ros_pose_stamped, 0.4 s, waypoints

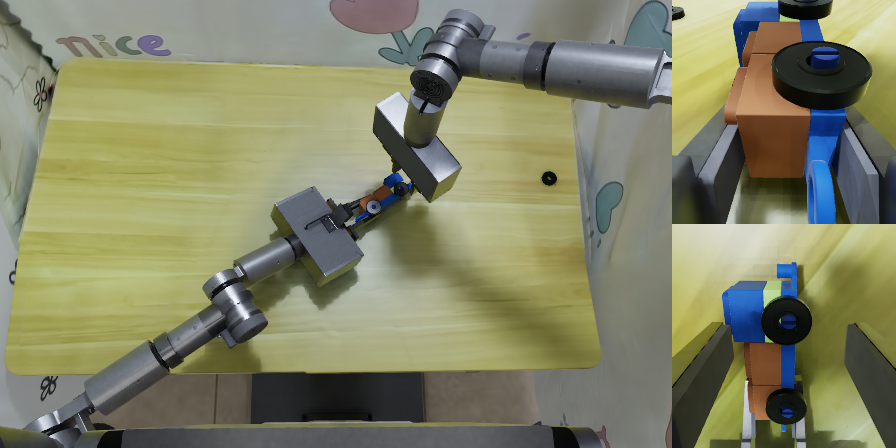R 473 -121 87, 0 0 -100, -83 -56 0, 42. L 441 -58 23, 53 -78 -34, -83 -56 0, 27. Camera 87 2 995, 32 0 -95, -1 -100 0
right_pose: {position: {x: 0.4732, y: -0.1206, z: 0.0872}, orientation: {x: 0.883, y: -0.469, z: 0.000, w: 0.001}}
right_gripper: {position: 0.0424}
left_pose: {position: {x: 0.4415, y: -0.0576, z: 0.0231}, orientation: {x: 0.721, y: -0.385, z: 0.508, w: 0.270}}
left_gripper: {position: 0.0267}

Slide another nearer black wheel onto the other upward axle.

right_pose: {position: {x: 0.4736, y: -0.1207, z: 0.0940}, orientation: {x: 0.883, y: -0.470, z: -0.002, w: -0.001}}
right_gripper: {position: 0.0426}
left_pose: {position: {x: 0.4415, y: -0.0576, z: 0.0232}, orientation: {x: 0.721, y: -0.385, z: 0.508, w: 0.270}}
left_gripper: {position: 0.0134}
